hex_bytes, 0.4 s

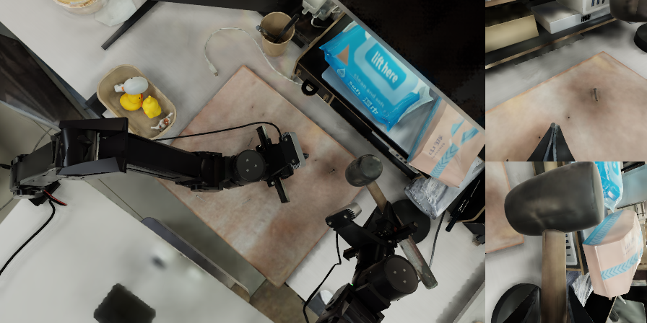R 272 877 67, 33 50 80, 52 -81 29, 20. L 133 982 189, 87 40 28, 30 0 -95, 1. Camera 1022, 0 98 18, 100 0 0

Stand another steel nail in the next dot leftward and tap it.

800800800800800800FFD84686B8A7800800800FFF
